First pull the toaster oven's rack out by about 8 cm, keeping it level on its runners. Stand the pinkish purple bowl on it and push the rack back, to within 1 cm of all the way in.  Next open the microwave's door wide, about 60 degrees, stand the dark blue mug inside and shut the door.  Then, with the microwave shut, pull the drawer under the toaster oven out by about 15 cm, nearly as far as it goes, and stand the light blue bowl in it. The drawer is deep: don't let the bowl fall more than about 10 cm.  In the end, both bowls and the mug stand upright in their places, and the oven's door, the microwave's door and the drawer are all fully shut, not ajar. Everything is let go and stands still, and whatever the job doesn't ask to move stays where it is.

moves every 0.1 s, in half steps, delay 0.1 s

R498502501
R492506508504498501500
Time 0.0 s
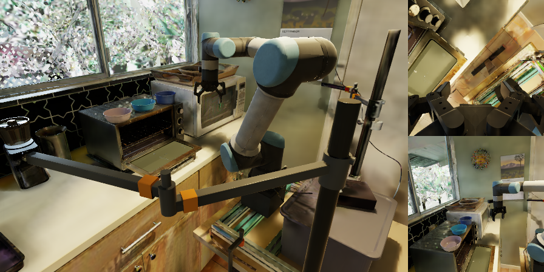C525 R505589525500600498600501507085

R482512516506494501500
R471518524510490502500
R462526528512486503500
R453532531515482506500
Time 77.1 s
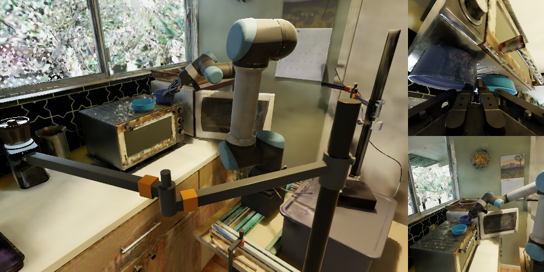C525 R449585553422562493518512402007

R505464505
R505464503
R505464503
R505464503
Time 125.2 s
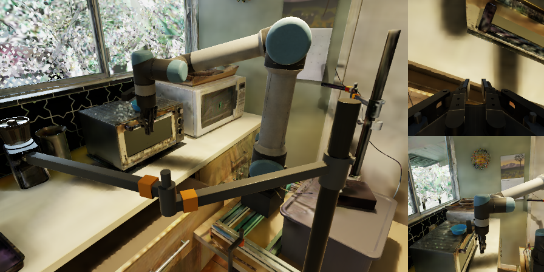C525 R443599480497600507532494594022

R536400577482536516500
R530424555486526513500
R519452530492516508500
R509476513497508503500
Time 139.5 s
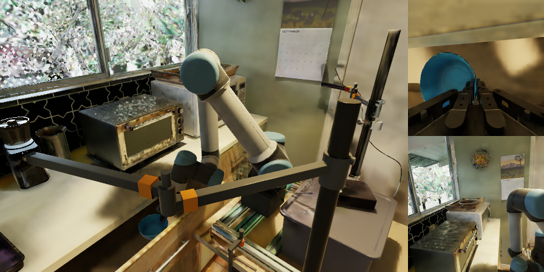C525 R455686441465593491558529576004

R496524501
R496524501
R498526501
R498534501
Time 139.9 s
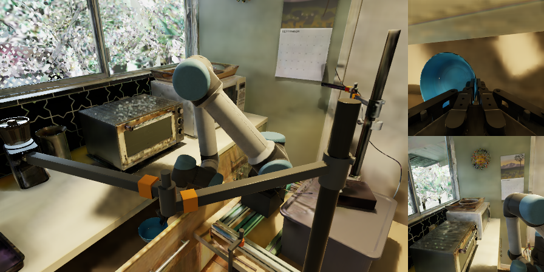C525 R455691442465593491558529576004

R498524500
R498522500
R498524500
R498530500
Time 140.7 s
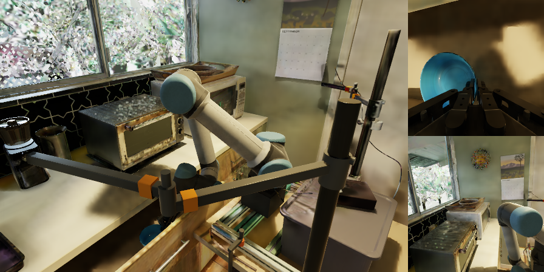C525 R455700442465593491558529576004

R498518500
R498516500
R498514500
R500512500
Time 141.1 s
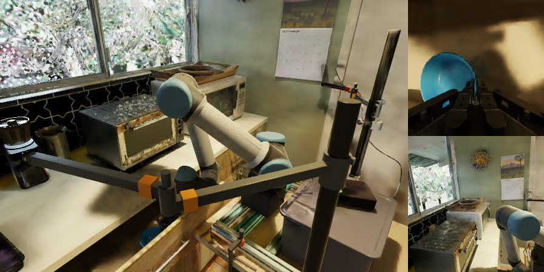C525 R455703442465593491558529576004

R500510500
R498510500
R498510500
R498510500
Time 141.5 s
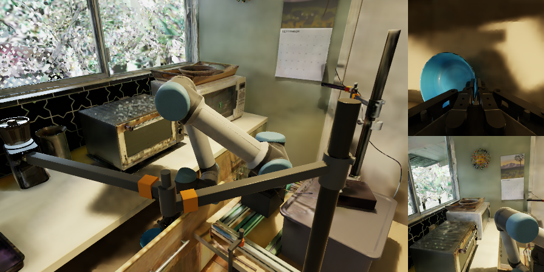C525 R455705442465593491558529576004

R498510500
R498508500
R498508500
R500506500
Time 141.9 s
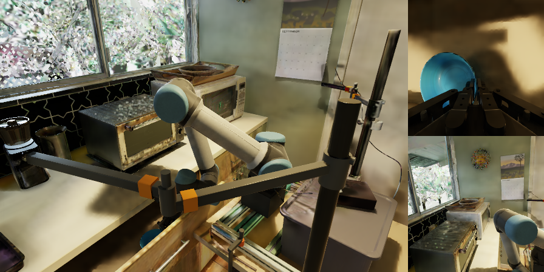C525 R455707442465593491558529576004

R498506500
R498506500
R498508500
R500508500
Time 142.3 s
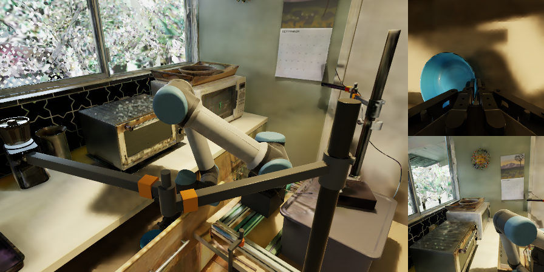C525 R455708442465593491558529576004

R500506500
R500506500
R498506500
R498508500
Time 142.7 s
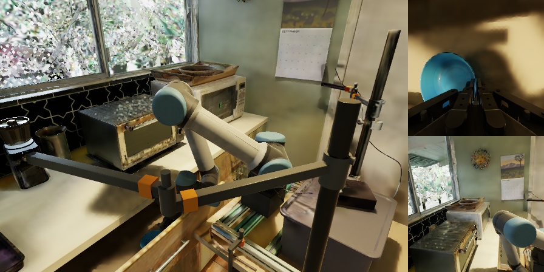C525 R455709442465593491558529576004

R498506500
hold
hold
hold
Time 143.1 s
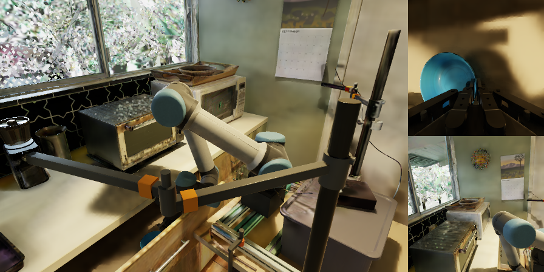C525 R455709442465593491558529576004

hold
R500500500500502500518
R500500500500502500518
R500500500500500500518
R500498500500498500507
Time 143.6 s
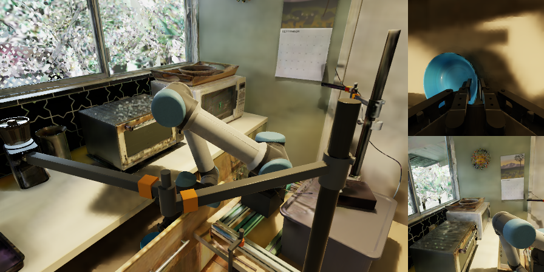C525 R455710442465593491559529575015

R500486500
R500476500
R500466500
R500476500
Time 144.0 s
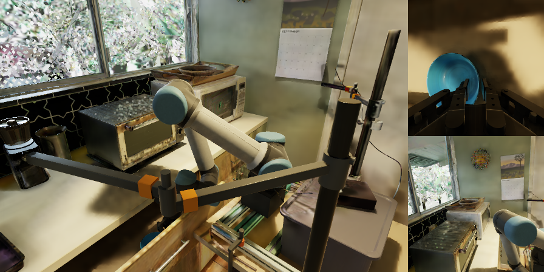C525 R455707442465593491558529576022

R500474500
R502472500
R502464499
R502474499
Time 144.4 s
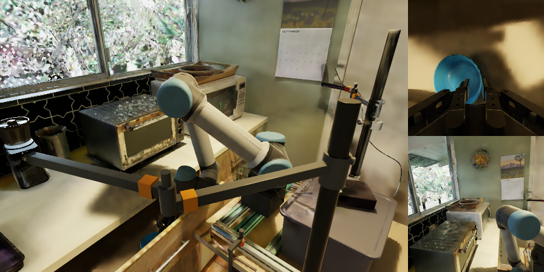C525 R455702442465593491558529576022

R502474499
R504472499
R505466497
R502474499
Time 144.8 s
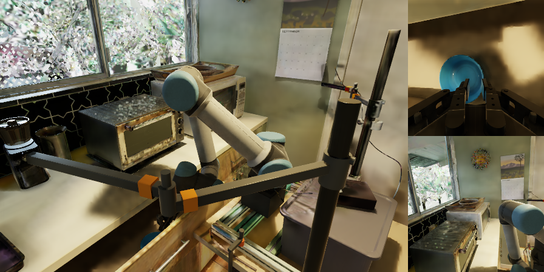C525 R455698441465593491558529576022

R502486499
R502496500
hold
hold
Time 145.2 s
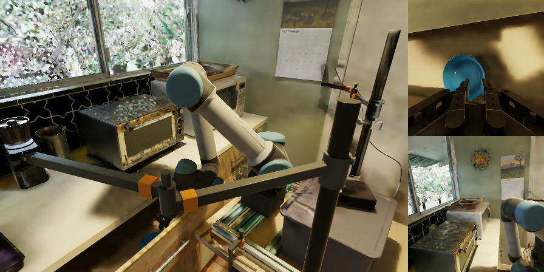C525 R455695441465593491558529576022

hold
R499496498
R495490488500504498500
R489480477500506498500
R483468463499508496500
R479456451500508494500
R480442439500510492500
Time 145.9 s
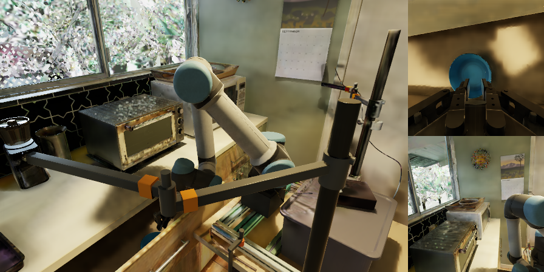C525 R454691436467594492562528573022

R483428428502510492500
R489414419501512494500
R497402415501512494500
R509392414501514494500
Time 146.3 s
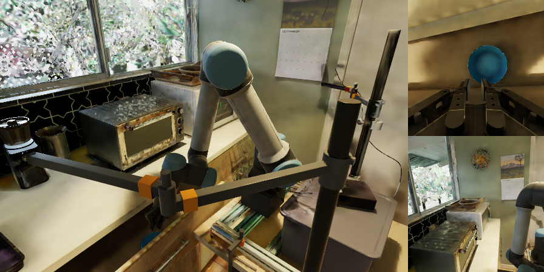C525 R451680425471596495567524570022

R520386414503514495500
R531382417503514497500
R540384423504512499500
R546388433504510501500
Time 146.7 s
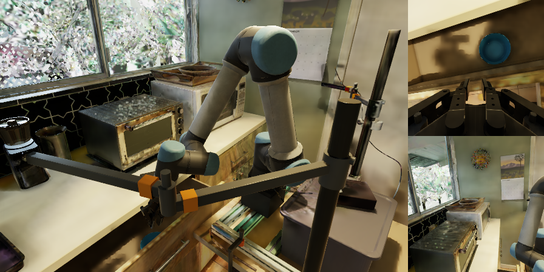C525 R456657408475597499575520563022

R545400445504510501500
R542414457502508500500
R534434469502506500500
R521458481
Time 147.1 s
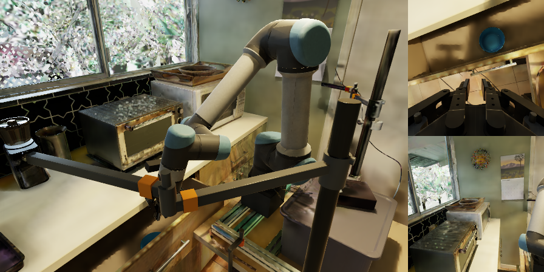C525 R464640399475597503579518559022

R508482492
R501494496
hold
hold
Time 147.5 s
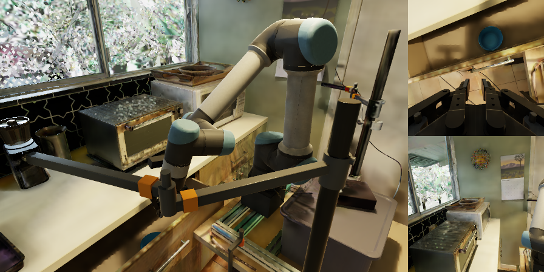C525 R466637397475597504579518558022

hold
R500512502504504499500
R501548511515512498500
R507596520530522495500
R515632531544530497500
R521646538553530501500
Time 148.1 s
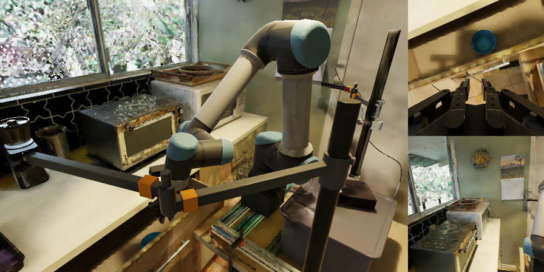C525 R467648400478596518585510552022

R527642542558526508500
R528626538554520516500
R526600529543514517500
R516564518528506513500
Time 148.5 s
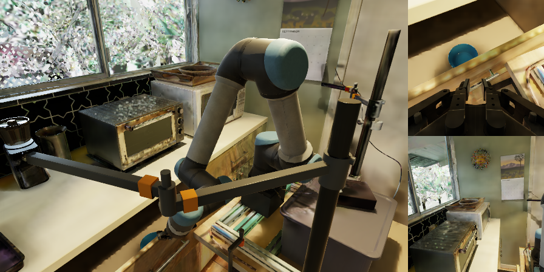C525 R472672407478582553592499539022

R506528508511502505500
R502508500
hold
hold
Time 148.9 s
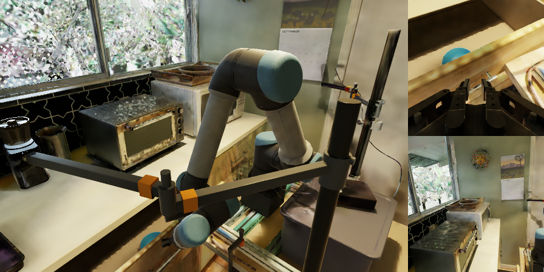C525 R473678409476577560593500538022

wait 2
R495502505
R490504508
R487504509
R489506510
R492504508
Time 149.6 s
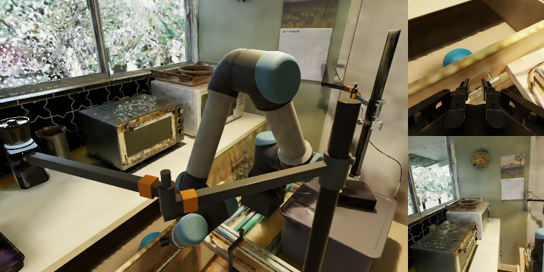C525 R472678409476577560593500538022

R492504508
R492502508
R491502510
R489502510
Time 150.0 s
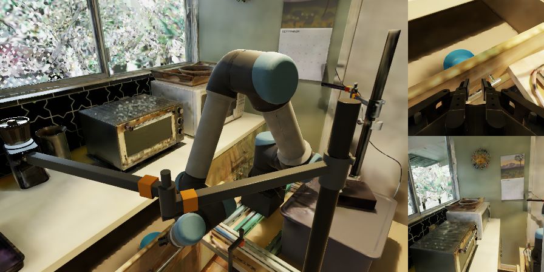C525 R470679410476577559593500538022

R486502513
R481502518
R476502523
R476502523
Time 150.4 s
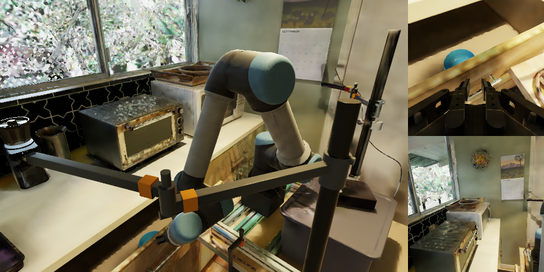C525 R468679412476577559593500538022

R476500523
R476500523
R473500524
R479502517
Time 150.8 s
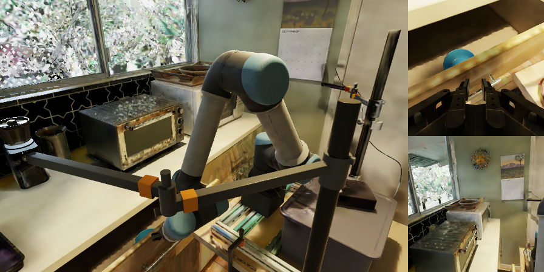C525 R464679416476577559593500538022

R479500517
R477500519
R471500524
R479500519
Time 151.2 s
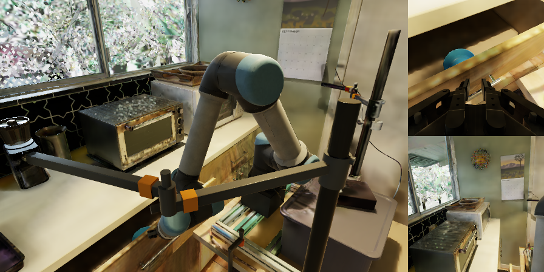C525 R460679419476577559593500538022

R479500517
R479500519
R473502524
R479502519
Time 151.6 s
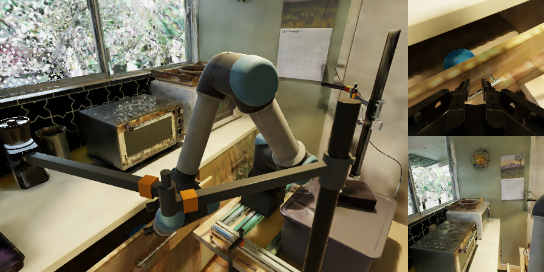C525 R456679422476577559593500538022

R479500519
R477500519
R473500524
R479500517
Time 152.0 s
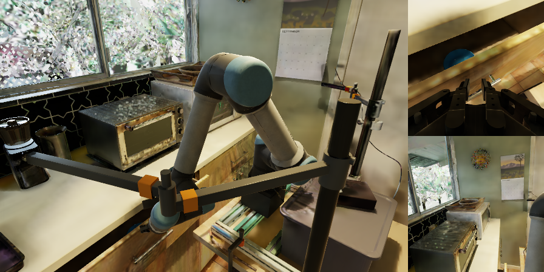C525 R452679425476577559593500538022

R481500518
R479500517
R476502521
R479502519
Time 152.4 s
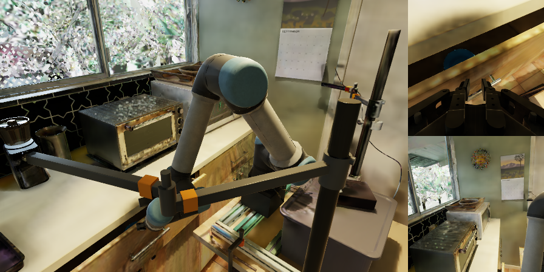C525 R448679427476577559593500538022

R481502518
R483500516
R483500516
R484500515
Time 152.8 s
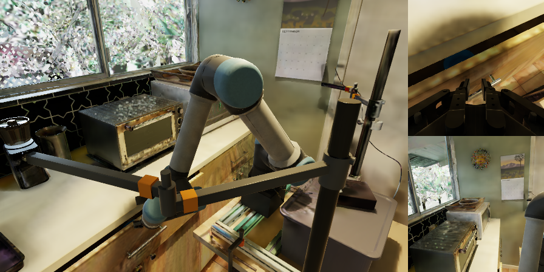C525 R445679430476577559593500538022

R484500513
R487500511
R489500510
R491500510
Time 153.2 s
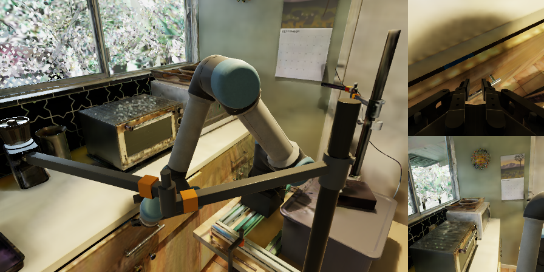C525 R443679432476577559593499538022

R491500510
R489500510
R489502510
R492502508
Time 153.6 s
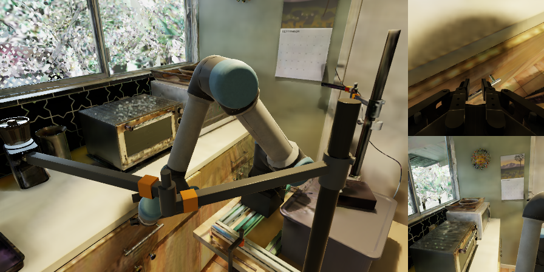C525 R442679433476577559593500538022

R494500509
R494500507
R492500508
R492500506
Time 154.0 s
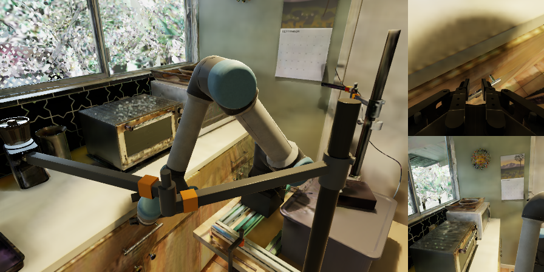C525 R441679433476577559593500538022

R494500507
R494500507
R494500509
R492500508
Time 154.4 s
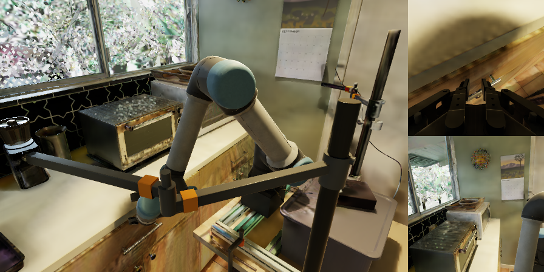C525 R440679434476577559593500538022

R494500507
R494500507
R494500507
R494500507
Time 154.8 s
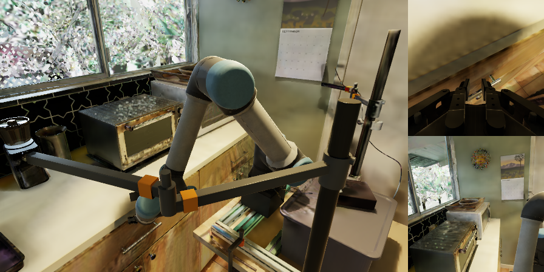C525 R439679435476577559593500538022

R497500505
R497500503
R497500503
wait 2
R507494498
R515486491
R515484489
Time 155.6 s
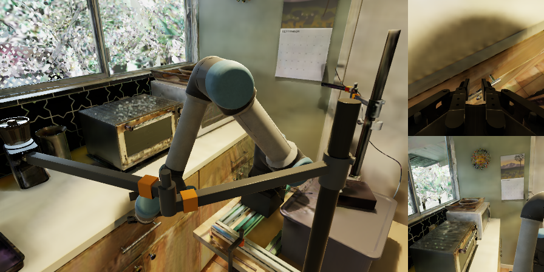C525 R439678435476577560593500538022

R517484488
R520482486
R517482488
R510490492
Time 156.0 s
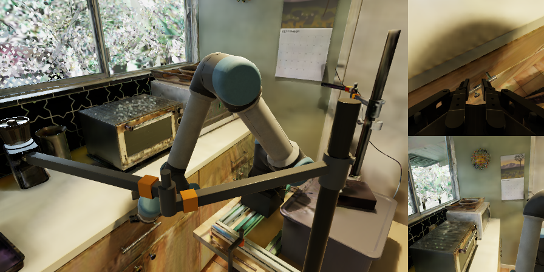C525 R442676433476577560593500538022

R505496497
R504498499
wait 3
R508492492502500500540
R516484487500500500540
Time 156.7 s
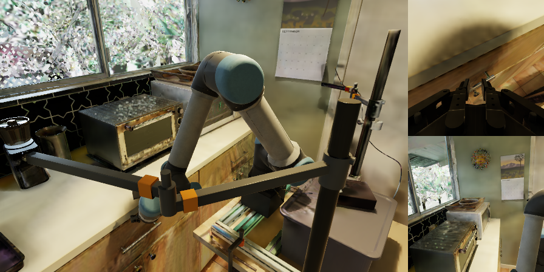C525 R443675432476577560593500538022

R521480483500500500540
R516486487500500500540
R516486487500500500538
R517484488500500500527
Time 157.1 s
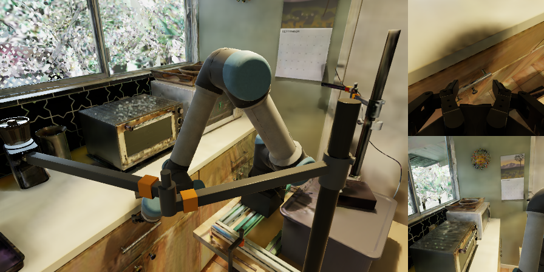C525 R446672430476576560593500537064

R521480483500500500515
R516486487
R508494494
hold
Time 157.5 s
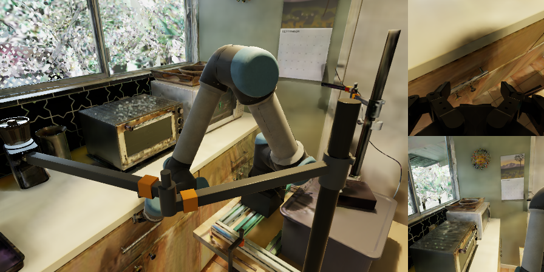C525 R449669427476576560593500537085

hold
hold
hold
hold
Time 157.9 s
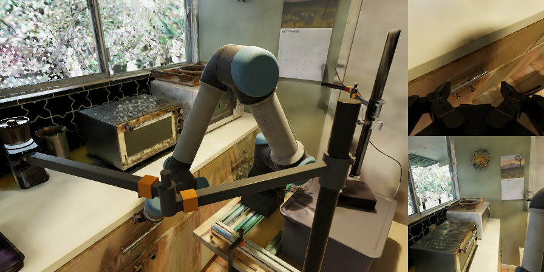C525 R449669427476576560593500537085

hold
hold
hold
hold
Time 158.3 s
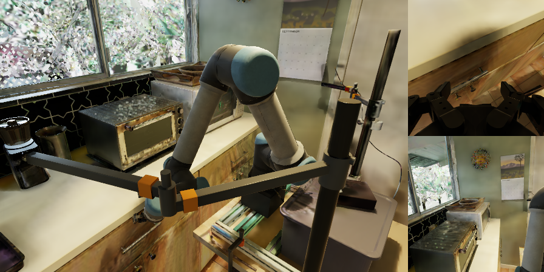C525 R449669427476576560593500537085

hold
hold
hold
hold
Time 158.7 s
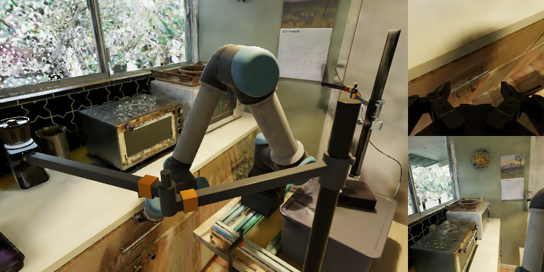C525 R449669427476576560593500537085

done
